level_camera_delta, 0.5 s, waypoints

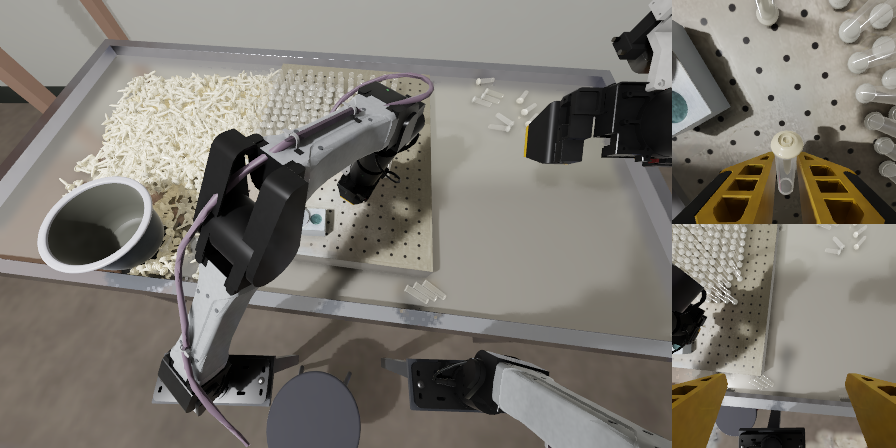R 285 241 216, 2 86 50, 100 0 -4, 94. L 29 501 320, -22 97 13, 49 -1 87, 14. Camera 608, -1 90 43, 100 1 0

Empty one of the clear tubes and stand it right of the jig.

R500500500 L464492499500497501494
